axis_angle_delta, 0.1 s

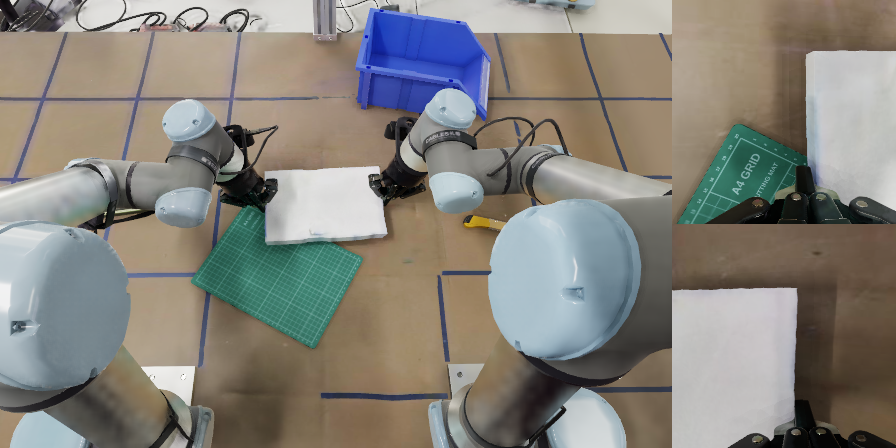R 469 -137 45, -2 25 -97, 6 -97 -25, 0. L 455 130 45, 1 -25 -97, 5 -97 25, 0. Camera -8 -13 916, 43 -2 -90, -1 -100 1

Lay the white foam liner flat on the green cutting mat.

right position: -6.5 3.8 2.1; rotation: 0.10 0.01 -0.99 4.6; gripper: 0.0
left position: -4.4 3.6 2.1; rotation: -0.02 0.01 -1.00 4.5
